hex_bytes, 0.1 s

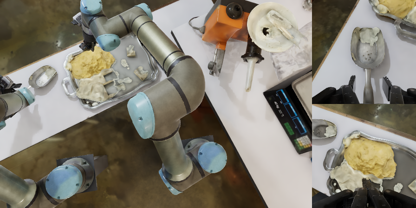R -202 1169 430, -14 98 -15, 65 21 73, 1. L -560 1325 263, 29 90 31, 74 -1 -67, 50. Camera 1414, 8 99 15, 100 -8 0

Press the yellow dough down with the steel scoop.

800800800800800800FFE82F80172D8008008006E3
